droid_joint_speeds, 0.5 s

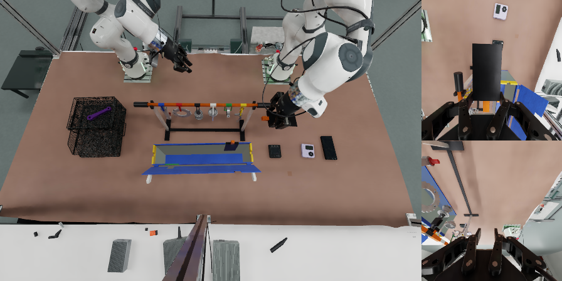R joints 66 -28 -11 -149 29 148 124, 256 -83 355, 0 59 -81, -100 1 1, 38. L joints -52 4 35 -101 -15 108 -109, 549 282 389, 1 -21 -98, 100 7 -1, 66. Camera 868 27 1050, -31 0 -95, -1 100 0

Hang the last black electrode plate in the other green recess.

[0.00, 0.00, 0.00, 0.00, 0.00, 0.00, 0.00, 0.56, -0.07, -0.23, -0.12, -0.17, 0.08, 0.04, -0.19, 0.70]
